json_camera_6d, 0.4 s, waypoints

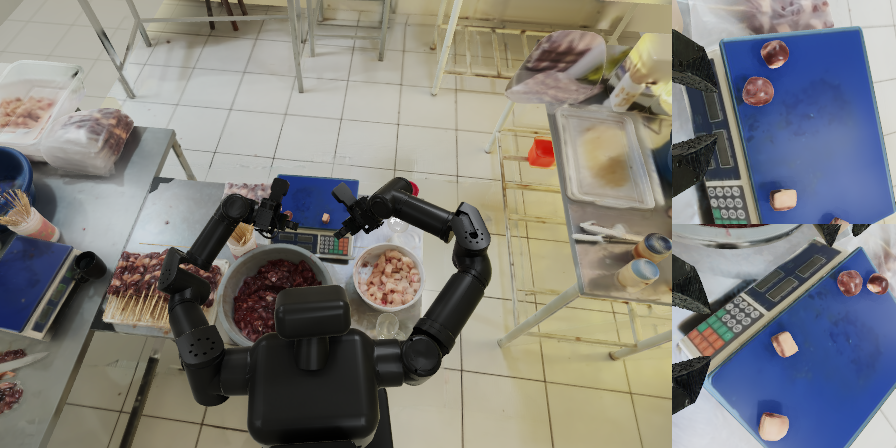R 25 21 1420, -30 21 93, 72 -59 36, 41. L -176 0 1442, 15 10 98, 94 28 -17, 41. Camera 1427, -1 -51 -86
{"right": {"position": [0.025, 0.021, 1.420], "rotation": [-0.630, -0.776, -0.026, 0.719, -0.595, 0.360], "gripper": 0.041}, "left": {"position": [-0.176, 0.000, 1.442], "rotation": [0.293, -0.955, 0.049, 0.945, 0.281, -0.168], "gripper": 0.041}}

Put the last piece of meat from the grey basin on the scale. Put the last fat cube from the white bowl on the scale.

{"right": {"position": [0.105, 0.111, 1.378], "rotation": [-0.248, -0.957, 0.149, 0.961, -0.223, 0.164], "gripper": 0.042}, "left": {"position": [-0.196, 0.090, 1.413], "rotation": [0.491, -0.871, 0.016, 0.839, 0.468, -0.277], "gripper": 0.042}}
